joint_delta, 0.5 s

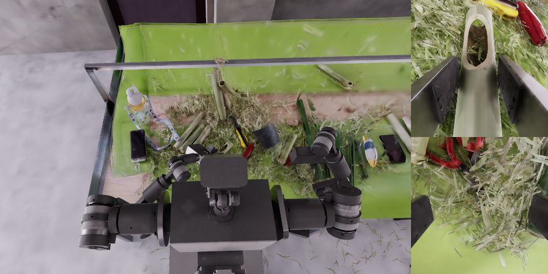R joints 134 -67 63 115 57 -137 -126, 284 -416 74, -2 1 -100, 0 -100 -1, 86. L joints -89 -102 149 -109 6 67 -17, 386 -23 32, 41 -67 -62, -70 -67 25, 34. Camera -166 42 1203, 48 0 -88, -3 -100 -1

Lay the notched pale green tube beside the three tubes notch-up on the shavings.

L541449642564787551406495
